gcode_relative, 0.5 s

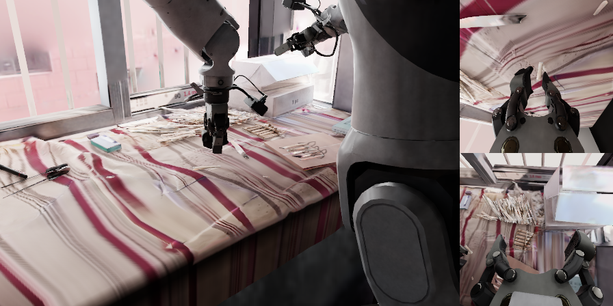R 459 -243 224, 82 13 -56, 14 -99 -3, 121. L 358 103 50, 0 1 -100, -91 42 0, 17. Camera -286 621 397, 69 -60 -40, -65 -76 1

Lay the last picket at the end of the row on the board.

T2 G91 G1 X3.8 Y15.8 Z-2.6 A-0.6 B0.1 C-1.9 S18.1
